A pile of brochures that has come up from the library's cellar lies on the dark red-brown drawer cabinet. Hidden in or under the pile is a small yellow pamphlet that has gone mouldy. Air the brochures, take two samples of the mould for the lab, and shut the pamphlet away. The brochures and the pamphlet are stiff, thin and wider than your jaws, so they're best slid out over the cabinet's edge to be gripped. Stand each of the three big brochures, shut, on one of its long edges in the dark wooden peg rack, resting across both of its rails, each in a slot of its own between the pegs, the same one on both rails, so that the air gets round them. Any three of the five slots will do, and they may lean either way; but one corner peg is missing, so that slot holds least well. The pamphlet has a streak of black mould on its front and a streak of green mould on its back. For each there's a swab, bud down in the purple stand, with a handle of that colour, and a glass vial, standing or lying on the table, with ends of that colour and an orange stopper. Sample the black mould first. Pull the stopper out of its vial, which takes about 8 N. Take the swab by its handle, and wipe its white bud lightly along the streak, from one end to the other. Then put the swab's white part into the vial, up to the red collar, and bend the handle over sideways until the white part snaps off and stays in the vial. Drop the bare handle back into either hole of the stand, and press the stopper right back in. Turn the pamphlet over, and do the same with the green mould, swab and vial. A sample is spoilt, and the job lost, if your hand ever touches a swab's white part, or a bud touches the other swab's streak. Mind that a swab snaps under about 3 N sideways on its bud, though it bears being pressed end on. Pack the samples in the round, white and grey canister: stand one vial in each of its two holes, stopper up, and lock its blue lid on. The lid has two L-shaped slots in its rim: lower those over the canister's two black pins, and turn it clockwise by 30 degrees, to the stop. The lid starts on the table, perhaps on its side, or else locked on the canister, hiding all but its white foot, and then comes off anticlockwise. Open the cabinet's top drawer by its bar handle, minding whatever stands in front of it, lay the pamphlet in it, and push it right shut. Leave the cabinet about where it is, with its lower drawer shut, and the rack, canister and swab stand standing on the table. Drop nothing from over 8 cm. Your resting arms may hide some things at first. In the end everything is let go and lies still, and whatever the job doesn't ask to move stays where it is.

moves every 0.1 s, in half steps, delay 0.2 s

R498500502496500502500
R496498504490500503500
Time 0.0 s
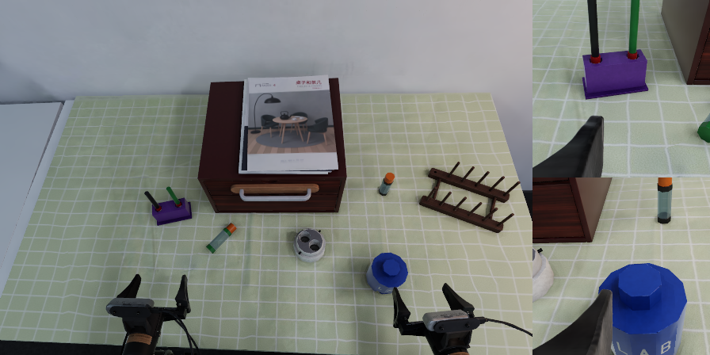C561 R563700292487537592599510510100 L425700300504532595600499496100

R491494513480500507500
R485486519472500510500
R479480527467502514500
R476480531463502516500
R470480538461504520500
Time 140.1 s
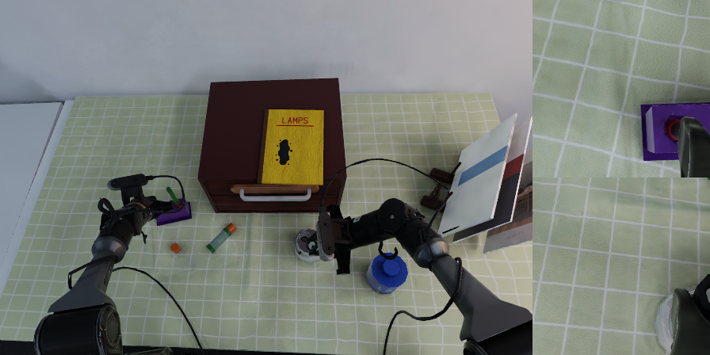C561 R508697313436577502493491599024 L407711350489583555599502516010

L500508508480500497490
L500506506484500497490
L500504506486500497490
L502504504488502499490
L502502502492500498490
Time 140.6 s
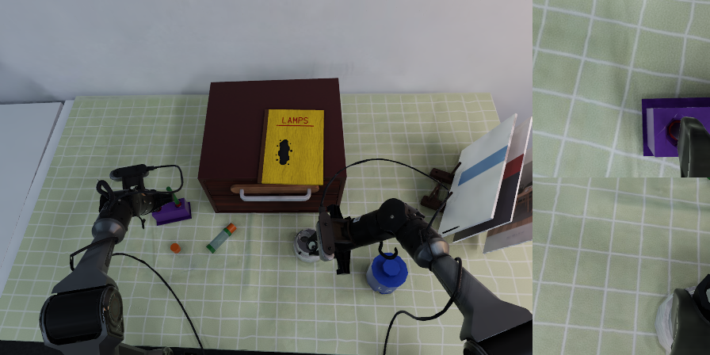C561 R508697313436577502493491599024 L407712353491589544599502516010

hold
hold
hold
hold
hold
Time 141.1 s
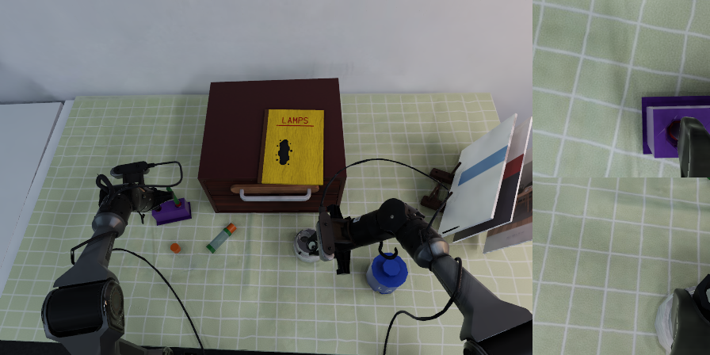C561 R508697313436577502493491599024 L407712353492591540599502516010

L502506498
L500510500
L500516500
L500518502
L500516502502500500520
L500512500502500500520
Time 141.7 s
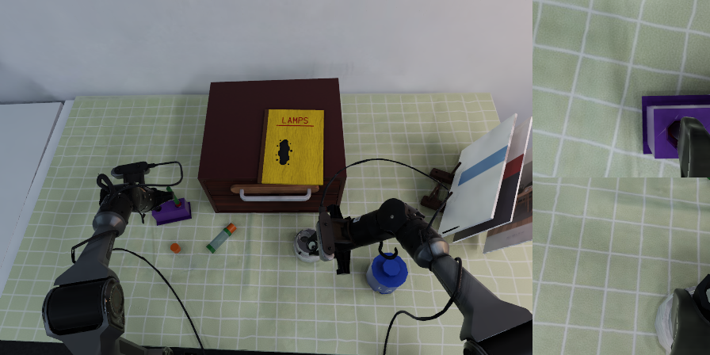C561 R508697313436577502493491599024 L407713353492592539599502516010

L500506498502500500515
L502502494
L503490486
L505476478
L516476457498504500500
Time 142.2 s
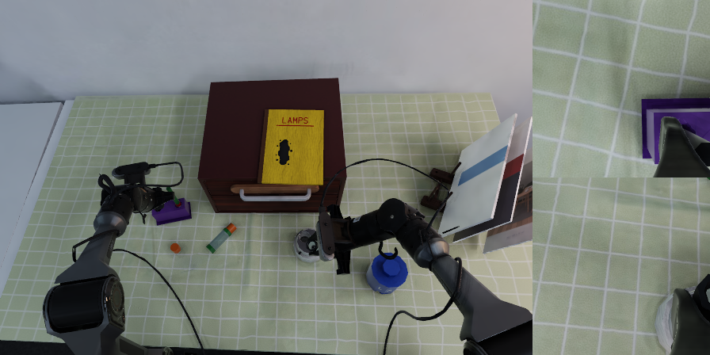C561 R508697313436577502493491599024 L407714354492591540599502516030

L523480441
L532506428498508498514
L540526424498510498514
L540532430500510498507
L537530442502510498500
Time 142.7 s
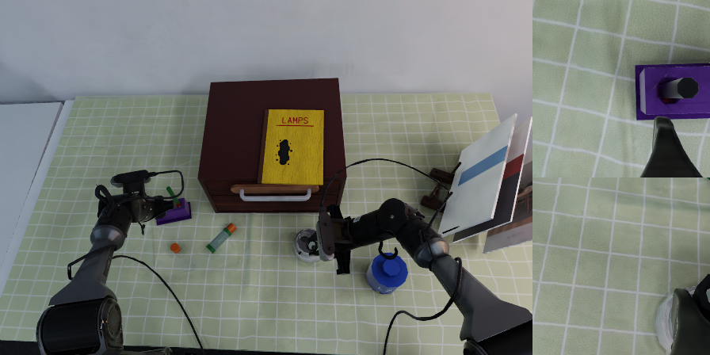C561 R508697313436577502493491599024 L410712344493592539599501514040

L530522454504510500500
L524518465504508500500
L520514471504506500500
L517512475504506500500
L515510479504506500500
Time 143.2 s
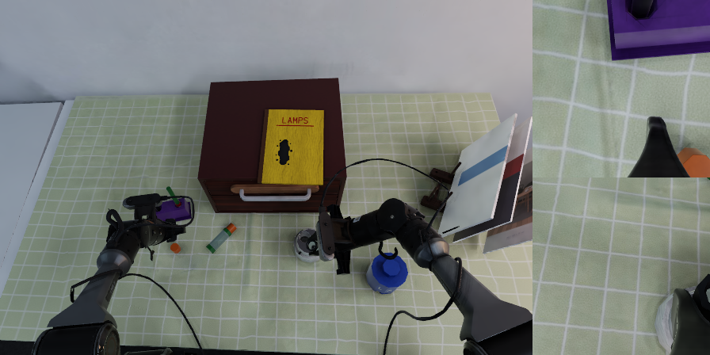C561 R508697313436577502493491599024 L417718333497592538600500509043

L513508483
L511506485
L511506485
L511506483502504500500
L509504485
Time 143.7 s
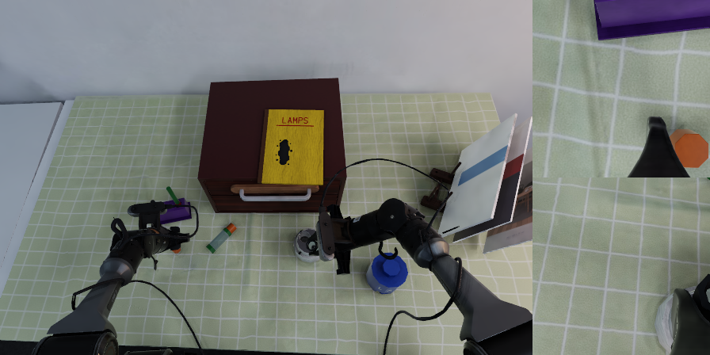C561 R508697313436577502493491599024 L419720330498592539600500506043

L505502490
L504500494
L504498496
L504498496
L504498496
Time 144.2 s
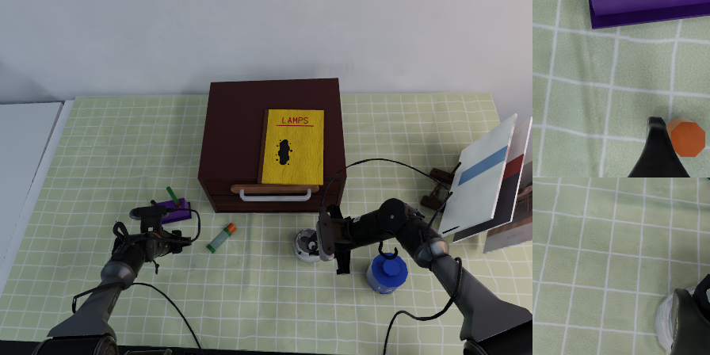C561 R508697313436577502493491599024 L420721328499592538600499505043

L504500496
L504500496
hold
hold
hold
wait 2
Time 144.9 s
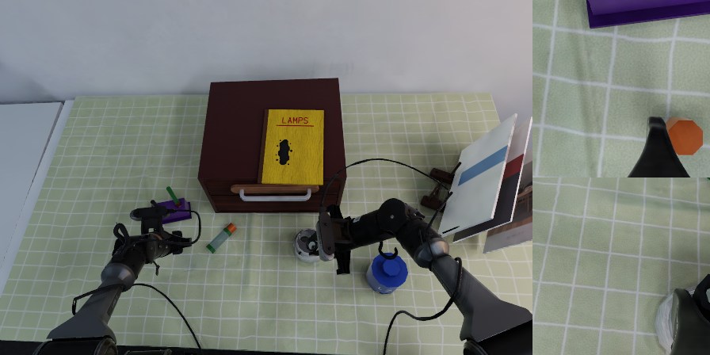C561 R508697313436577502493491599024 L420721328499592539600499505043

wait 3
L500504500
L500510500
L500522498
L500532498
L500544496
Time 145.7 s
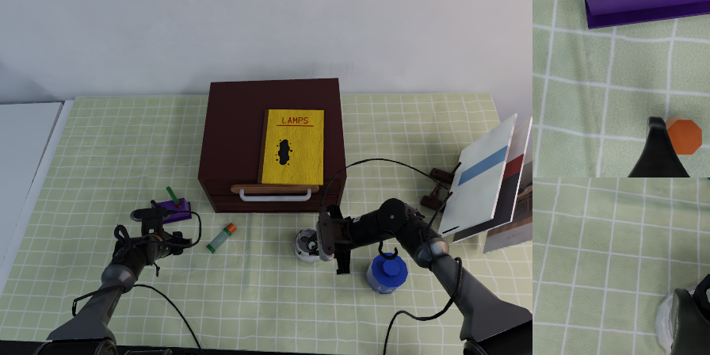C561 R508697313436577502493491599024 L420721328499591540600499505043

L500550496496500502500
L500546496
L498540496
L498530498
L498520498
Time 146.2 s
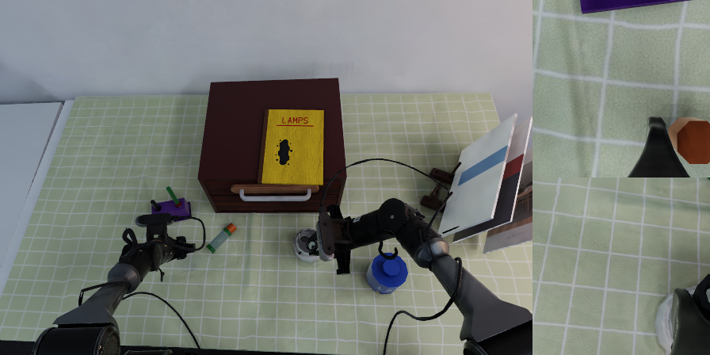C561 R508697313436577502493491599024 L421728327498591541600500505043

L498514498496498500460
L498512496496498500460
L500510496496500500472
L500510496496500500479
L500510496496500500479
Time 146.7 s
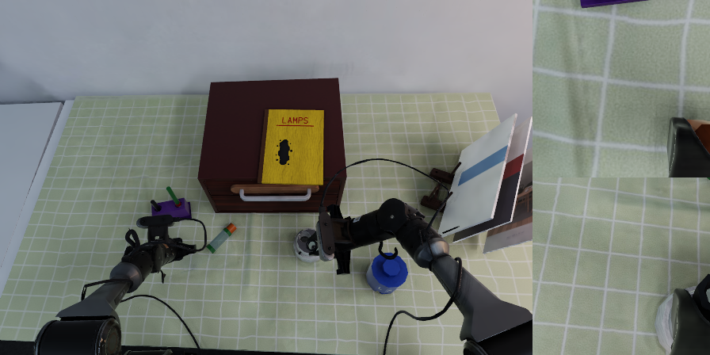C561 R508697313436577502493491599024 L420730327498591541600500505021

L500510496496500500479
L500510496
L500510496
L500508496
L500504496
L500488496
L500470496
L512450495500506500490
L522434501504512500490
L544436498508524500490
L560442495510534499490
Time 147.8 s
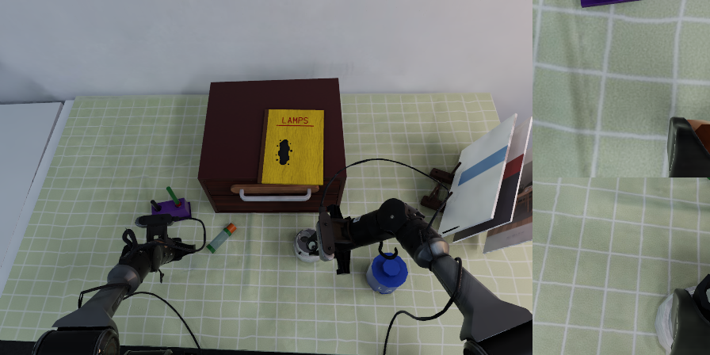C561 R508697313436577502493491599024 L421726326498592540600500504021

L574448490512540499490
L578450490514544499490
L580450490516544499490
L580452490516544499490
L579452488514544499490
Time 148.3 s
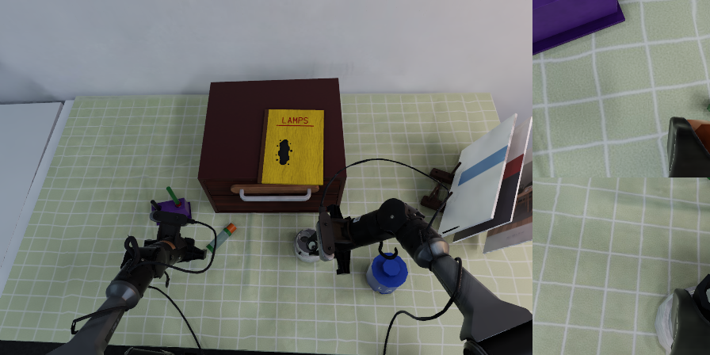C561 R508697313436577502493491599024 L435716325510588547597501478021

L579450488514546499490
L554462493510530499490
L556462493510530497490
L564458490512534497490
L552464493510528497490
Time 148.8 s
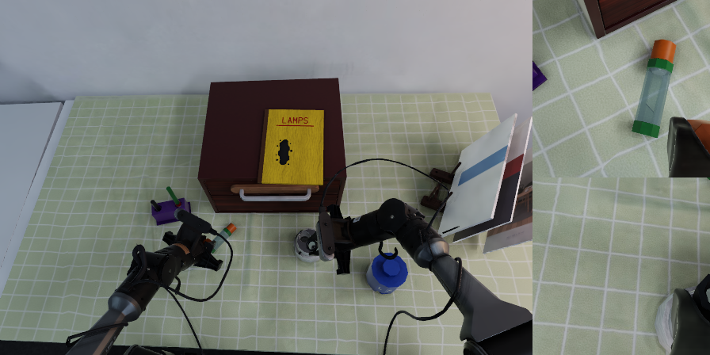C561 R508697313436577502493491599024 L449708322524584549587505451021

L556462493510530497490
L566456490510534497490
L554462493510528497490
L558460491510530497490
L565458488510534497490
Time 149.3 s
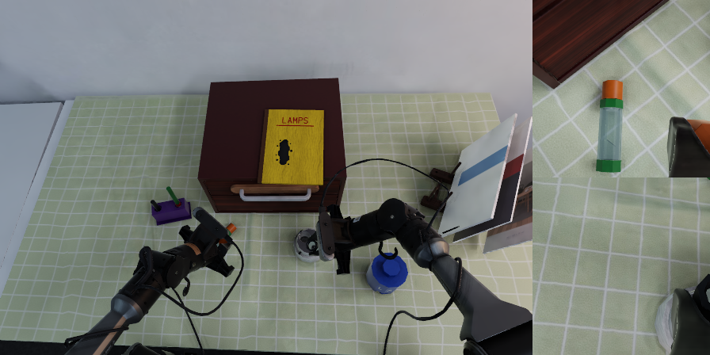C561 R508697313436577502493491599024 L461702321535580548574508433021

L556462491508528498490
L560462491510530497490
L567464488510532497490
L558470491508528498490
L562468491508530498490
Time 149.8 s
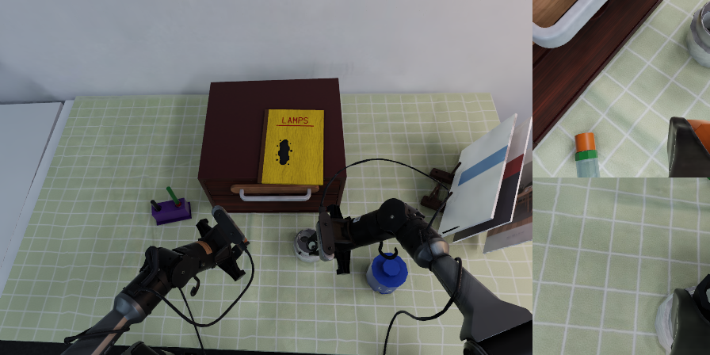C561 R508697313436577502493491599024 L473695319547576546558513420021

L569464488508534498490
L561468489506530500490
L565466488508530498490
L571464486508530498490
L563466488508528498490
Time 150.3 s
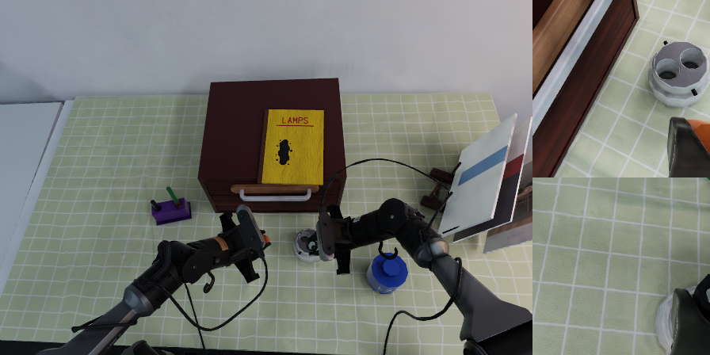C561 R508697313436577502493491599024 L486688316557572540539519410021

L559470489508526498490
L554476491506524498490
L552480491506522498490
L544482492504518498490
L530488494502512498490
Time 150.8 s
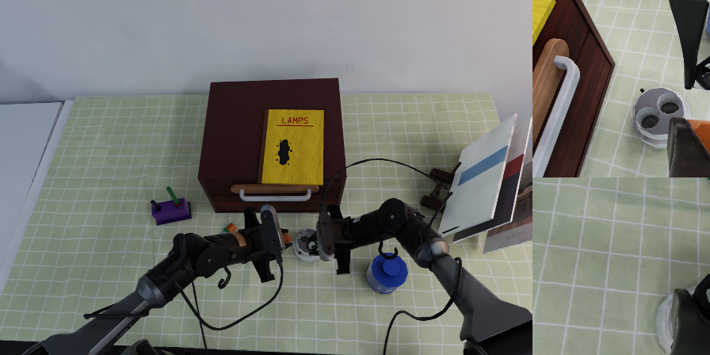C561 R508697313436577502493491599024 L498683315565569533523525406021

L524494497502508498490
L524500497500508498490
L524502499500508498490
L524498503502506496490
L522496505502504496490
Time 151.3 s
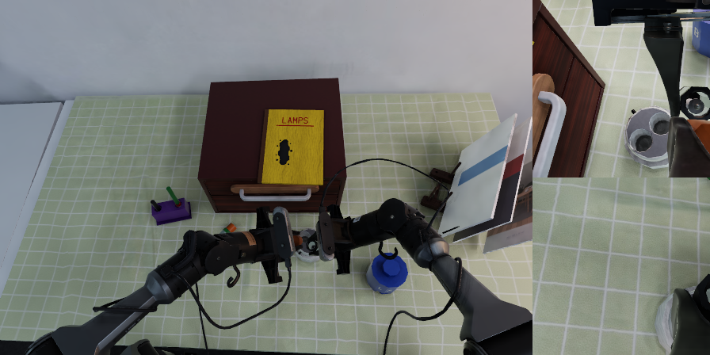C561 R508697313436577502493491599024 L503682313567568529515527405021

L520498505
L516504507
L512502505
L508500506
L506498504
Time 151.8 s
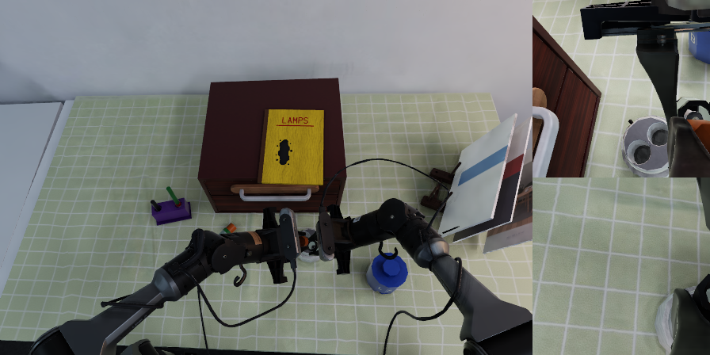C561 R508697313436577502493491599024 L506684313569567528513527405021

L506500502
L506500502
L506500502
L504500502
L504500504
L504500504
L504500502
L504500504
L504500504
L504500502
L504500504
L504498504
L504500502
L504500502
L504498504
L504500504
L504500502
L504498502
L504500502
L504500504
L504500504
L504500502
L504498502
L506502504
L508504506500500502490
L512508505
R498500500 L514510505498500504490
R498498502 L512510505
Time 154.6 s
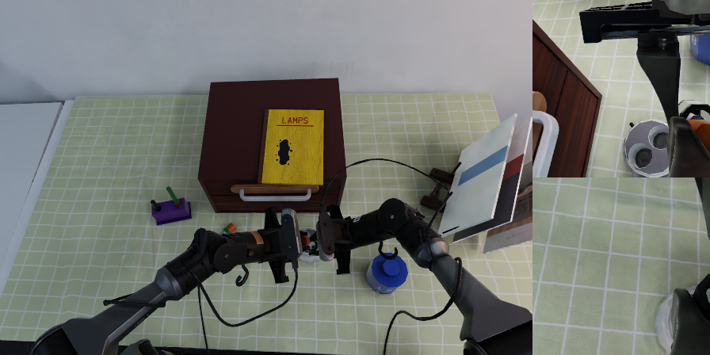C561 R508697313436577502493491599024 L506684313569567528512528405021

R498498502 L510508503
R498496502 L508504502498498498490
R496496502502500502490 L506506502
R496496500 L504508500
R498496502 L504508496
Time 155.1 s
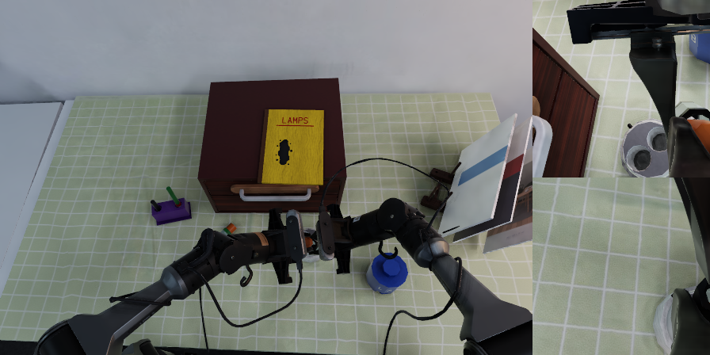C561 R508697314436577503492490599024 L508686313568568528512528405021

R498496502 L504510492494500500490
R498496502 L503510490494500502490
R496496502 L503512488494500502490
R496496504 L503512486
R496494504 L503512488
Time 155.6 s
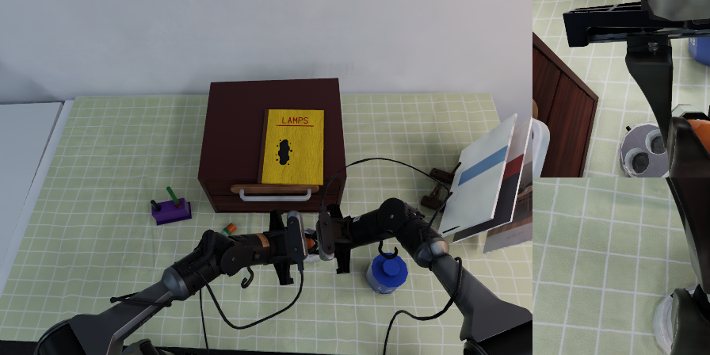C561 R508697314436577503492490599024 L509686313568568528512528405021

R496494506502502502490 L501512488
R496494506 L501512488494502502490
R496494506 L501512488492502502490
R496494506 L500512492486506501490
R496494506 L500514494480508501490
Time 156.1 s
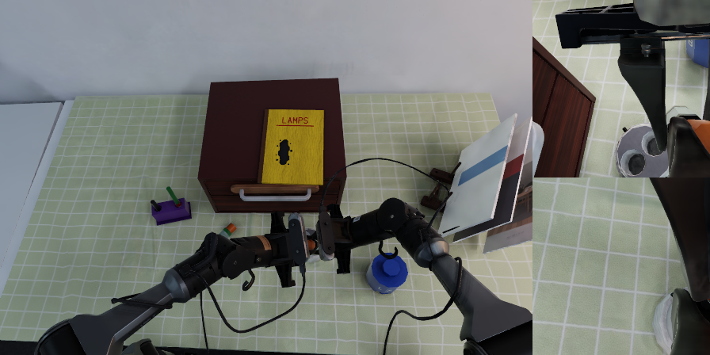C561 R508697314436577503492490599024 L509686312568567529513528405021

R496494504 L502514498476512499490
R496494502 L502516500474512499490
R496492500 L502520500474512501490
R494492498 L500524498476510503490
R492488498498500504490 L500530494480508505490
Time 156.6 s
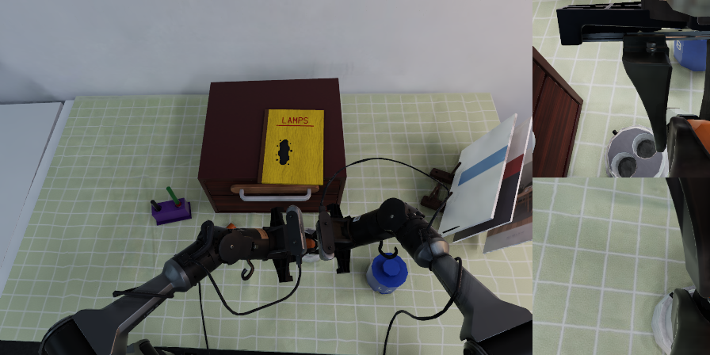C561 R508697314436577503493489599024 L509686313571568520509518402021

R490486497 L500536492484506507490
R488480497500498506490 L500544492486506509490
R484474497500498508490 L497548490486506509490
R482468499503498510490 L497550488487506511490
R482468501503500510490 L495544486486506509490
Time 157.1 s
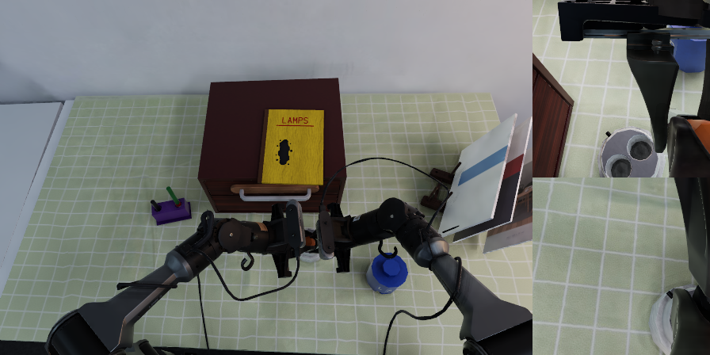C561 R508697314436577504493489599024 L509687314571569514507513401021

R482466501503500512490 L495546486486504509490
R480464501503500512490 L495546486487504511490
R480464501503500512490 L495544486487504511490
R480466499501500510490 L495544486489504511490
R482466499501500510490 L497538488488504509490
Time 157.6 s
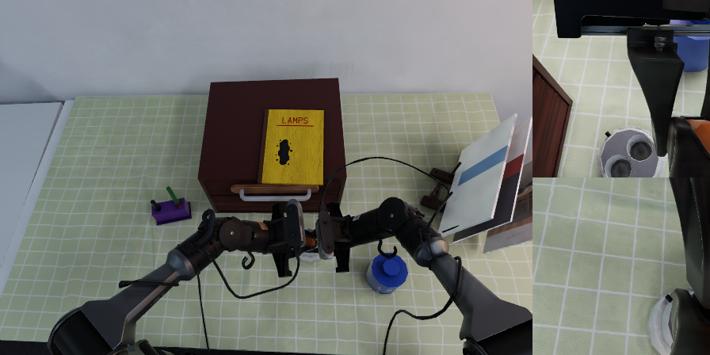C561 R508697315435576504492488599024 L509688314572569514507513401021

R482468499501502510490 L497532490490504507490
R486474499500502508490 L500524492492504504490
R488480497500500506490 L500516494492504504490
R492486496498500504490 L502512494492502502490
R496490496 L502508496494502502490
R496492494498500502490 L504506496494502500490
R500498494 L504504496494502500490
R502502494496500500490 L504502498
R504504494 L504502498
R504506492496500498490 L504502498
R503508490 L504502498
R503508490 L502502498
R504508492 L502502498
R504506492 L502502498
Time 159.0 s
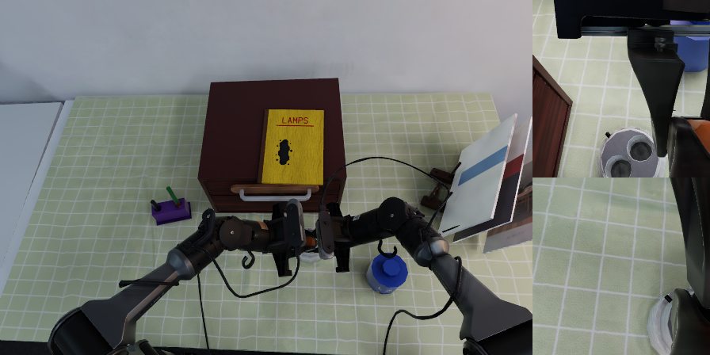C561 R508697315435576504492488599024 L509688314572569513507512401021

R504506492
R504506492
R504506492
R504506492
R504506492
R502504494
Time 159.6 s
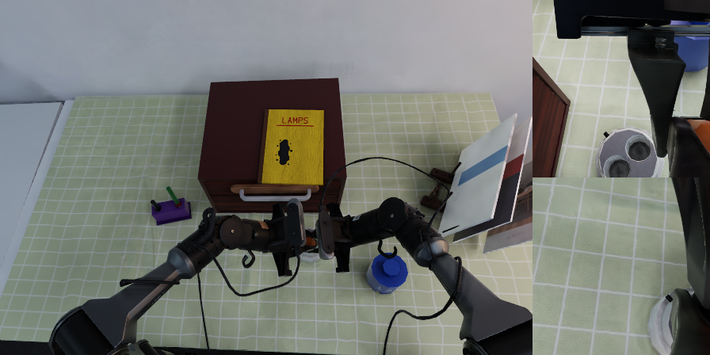C561 R508697314435576504492489599024 L510688314571569512506511401021

R502504494
R502504496
R502502496
R502502496
R502502496
R502502496
R502502496
R502502496
R502502496
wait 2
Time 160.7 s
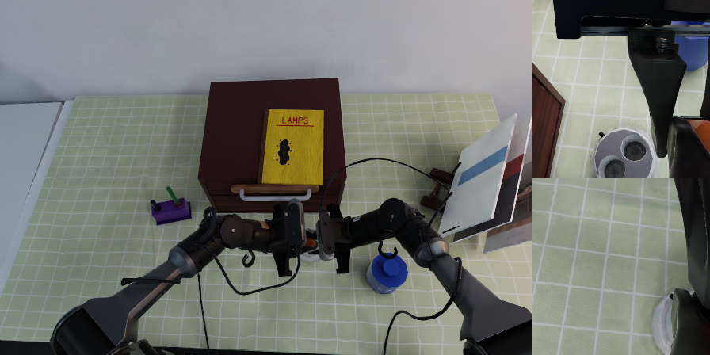C561 R508697314435576503492489599024 L510688313571569511506510401021

hold
L500498500502500500524
L500500500502500500524
L500500500502500500518
hold
hold
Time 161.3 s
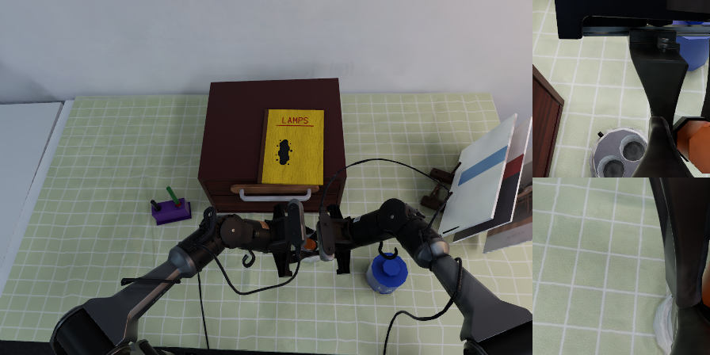C561 R508697313435576503492490599024 L510688313571569511506509401042

hold
hold
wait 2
L498494498
L494486496
L484470495
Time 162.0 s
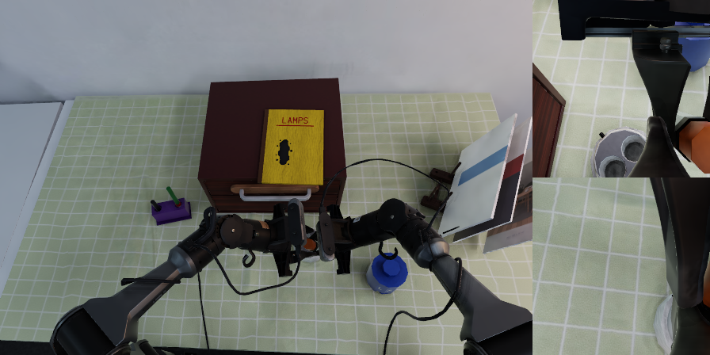C561 R508697313436576503492490599024 L510688314571569511506510401043

L473452491500498500500
L454450493498490502500
L436456494494482504500
R500502502500504496490 L420476496492472506500
R500502504502508494490 L410496495490464507500
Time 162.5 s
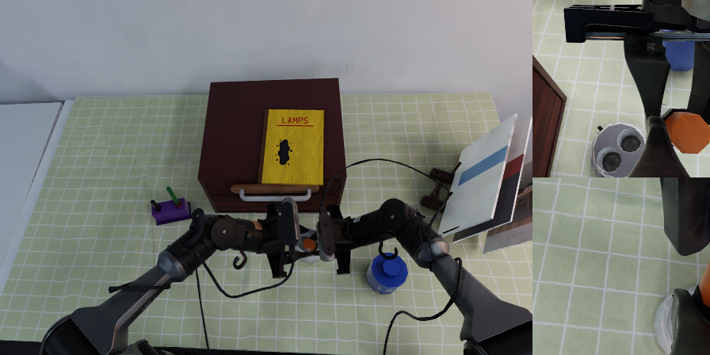C561 R508697313436576503492490599024 L506682312571569512508509401043

R500500506502508494490 L428508496492472506500
R499500512505514490490 L428512498492468506500
R497502516509522485490 L420510500494464504500
R497500516509520487490 L434508502496470504500
R497502520511526487490 L430506504498466502500
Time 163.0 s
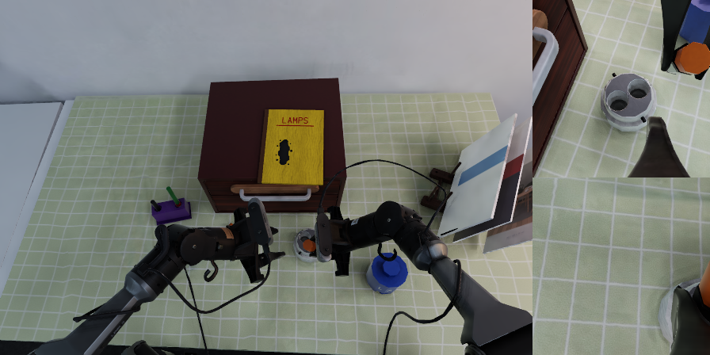C561 R509698313440580505496491600024 L491681311565573523529505404043

R499504520513532487490 L422506504498462502500
R499502518511528489490 L436504504498468500500
R499500522516530493490 L432506504500466500500
R497502524518534495490 L422508504500460500500
R496502528522540503490 L410508505502452500500
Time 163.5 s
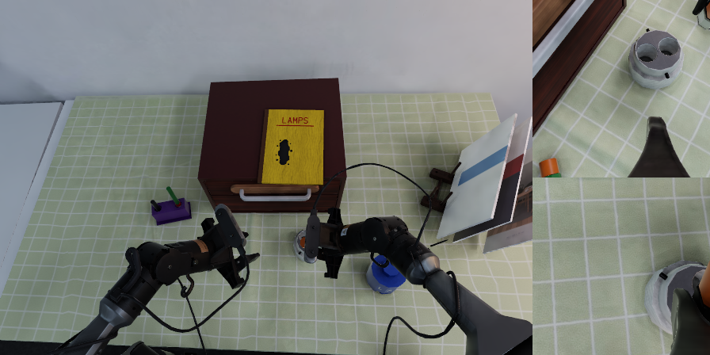C561 R508700315451585520513485598024 L477683311557574535549503413043

R494500530523544509490 L408508503502450498500
R494498532523542517490 L410508503504450498500
R492494533521538523490 L412508503504450496500
R490494533520534529490 L412508505504450496500
R486492531516532535490 L414508505506450496500
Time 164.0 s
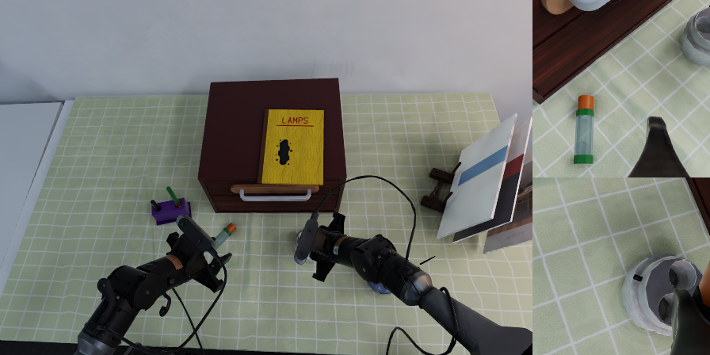C561 R508703319459581541539475589024 L460685310544574551574502433043

R486492529514528539490 L416506503506450496500
R485492527512524541490 L420506502506454496500
R487490523510516530490 L442502503506466498500
R487494521506514530490 L452502503504472498500
R489498521504514528490 L456500502504472498500
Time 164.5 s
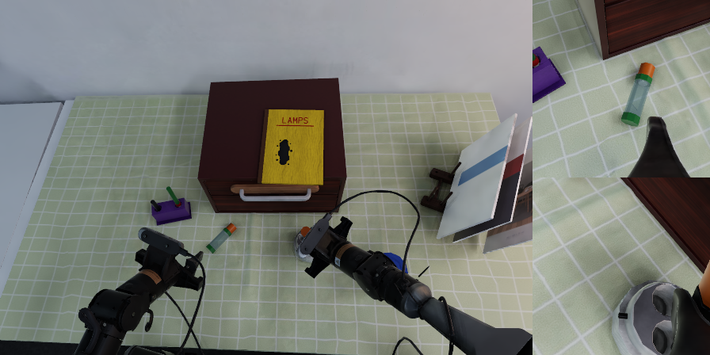C561 R507704323454568557562479576024 L444686310527571565592501461043

R489500519504512528490 L456502500504474498500
R491498517503508520490 L466500502504480498500
R491498519502508528490 L470500502504484500500
R491498519500510532490 L474498501504486500500
R491498515500508528490 L478498501504488500500
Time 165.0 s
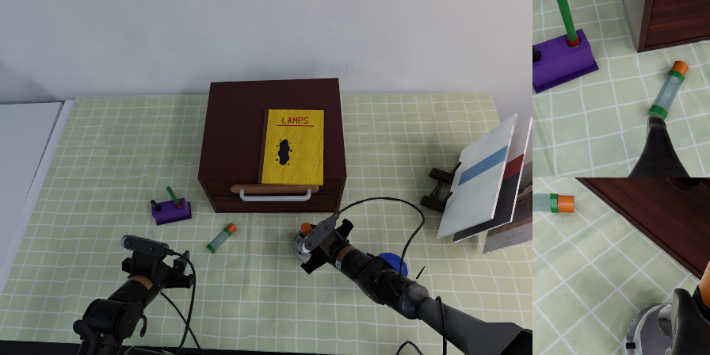C561 R506704325449560562572490569024 L436687310518570570597499475043

R489498517496506532490 L484498501504492500500
R489498519492506538490 L490498503504494502500
R489500517488504543490 L492498502
R487498513486502541490 L492496502
R489498511490500533490 L494496502
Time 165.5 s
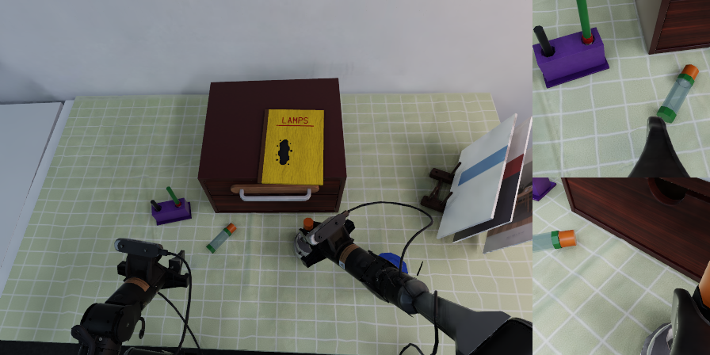C561 R506705328442551563577510563024 L434687310515569571598498481043

R488498507493500524490 L496496500
R492496504499498514490 L496496500
R494496502500498508490 L496496502
R494496502 L496496502
R494498502 L496496502
